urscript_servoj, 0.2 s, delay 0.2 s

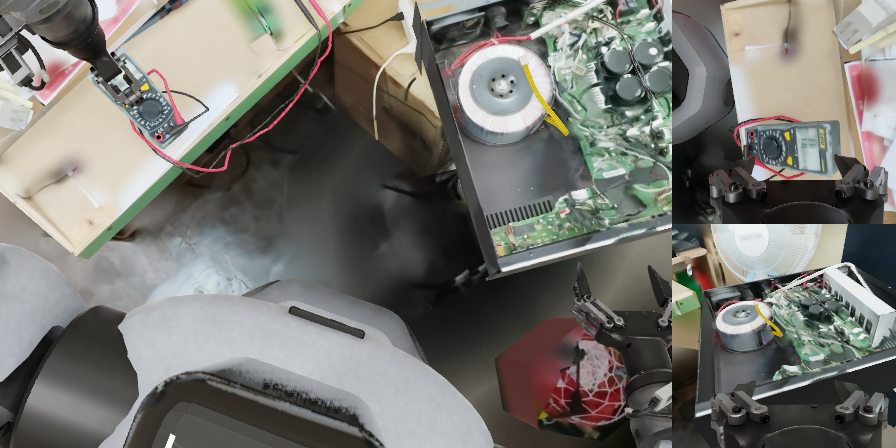R joints -117 72 71 136 23 -32 -38, 295 -326 141, 78 22 -59, 28 -96 1, 90. L joints 95 65 -11 -115 66 -17 -19, 332 377 134, 0 0 -100, 54 84 0, 89. Camera 109 -8 1002, 14 5 -99, 32 -95 0
servoj([-2.0486, 1.2520, 1.2334, 2.3730, 0.4064, -0.5601, -0.6548]) # right
rq_move(0) # right
servoj([1.6615, 1.1358, -0.1904, -2.0128, 1.1556, -0.2907, -0.3303]) # left
rq_move(3) # left

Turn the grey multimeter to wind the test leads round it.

servoj([1.6622, 1.1399, -0.1915, -2.0238, 0.1629, -0.4058, 0.0437]) # left
rq_move(1) # left
